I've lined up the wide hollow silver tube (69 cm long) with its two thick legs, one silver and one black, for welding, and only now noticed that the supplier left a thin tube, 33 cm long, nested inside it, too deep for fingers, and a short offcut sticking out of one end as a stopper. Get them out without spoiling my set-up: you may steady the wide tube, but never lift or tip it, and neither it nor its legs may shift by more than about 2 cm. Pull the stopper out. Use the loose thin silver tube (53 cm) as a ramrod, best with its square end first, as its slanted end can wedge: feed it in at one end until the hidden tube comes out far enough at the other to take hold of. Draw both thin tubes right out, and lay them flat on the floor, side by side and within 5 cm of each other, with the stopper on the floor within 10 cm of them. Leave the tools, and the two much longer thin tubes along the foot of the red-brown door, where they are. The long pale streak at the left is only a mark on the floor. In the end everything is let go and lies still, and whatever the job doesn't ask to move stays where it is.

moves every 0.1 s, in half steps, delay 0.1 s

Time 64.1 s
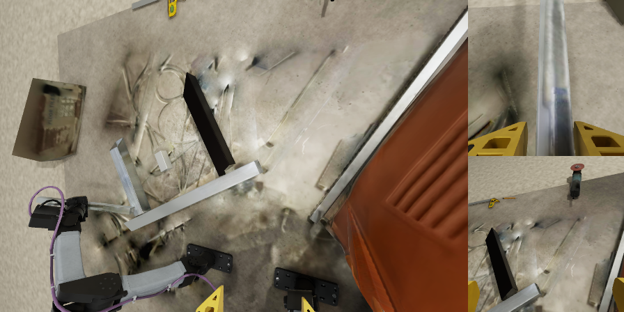C611 R491558208493544590598518499093 L279633190420560498498501600027

L420558369501466487490
L421560367501466487490
L420560365501464487490
L422560364501464487490
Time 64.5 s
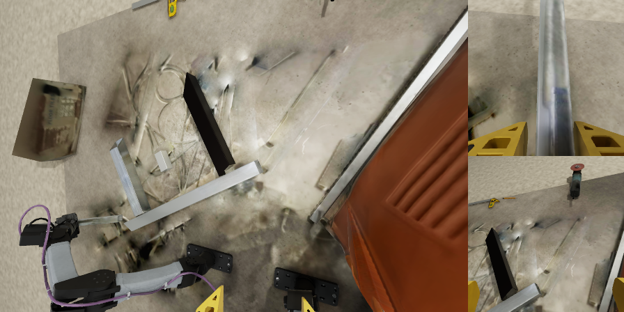C611 R491558208493544590598518499093 L263634167421559483480501598027

L425562365502462486490
L432576366502468484490
L438592370503472483490
L449622385504484485490
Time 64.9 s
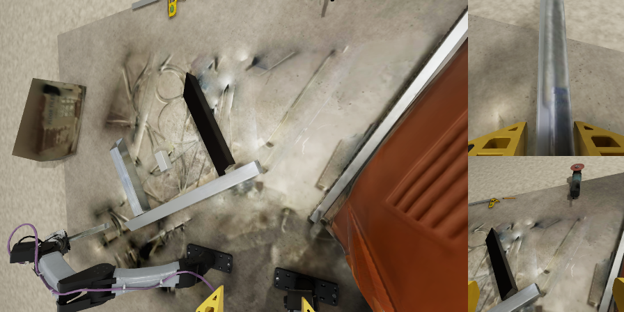C611 R491558208493544590598518499093 L247634144424557469462500592027

L455646400503496488490
L489632446503504488490
L505596487504510494490
L512562523506512499490
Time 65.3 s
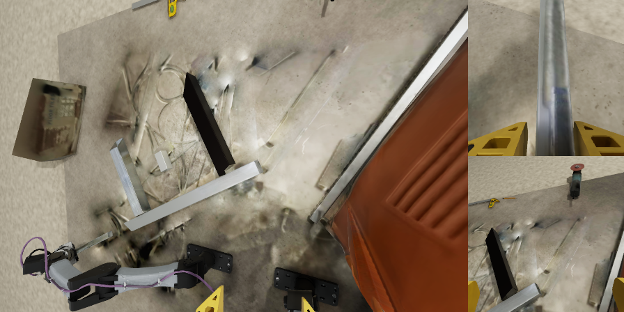C611 R491558208493544590598518499093 L242648124430560461453502588027

L511528543506512504490
L498476545506510513490
L487442541506510519490
L492476536507510510490
